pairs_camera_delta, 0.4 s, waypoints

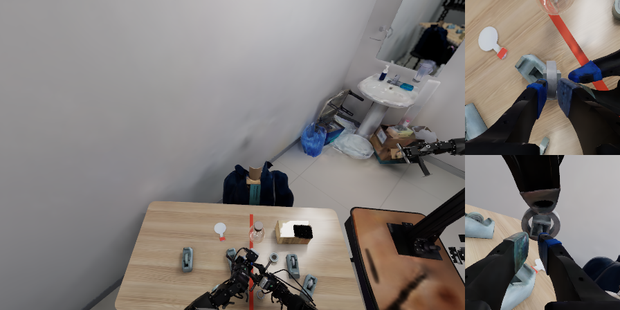R 66 516 1057, -79 -59 14, 61 -78 15, 8. L 52 489 1038, 13 5 99, 79 60 -14, 10. Camera 1278, -1 -69 -73

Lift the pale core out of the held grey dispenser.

R: position x=+2 y=+0 z=-2 rotation rx=-1.4 ry=+1.6 rz=-1.4 grip=-1 | L: position x=+0 y=+1 z=+0 rotation rx=-1.7 ry=+1.8 rz=-1.5 grip=-10
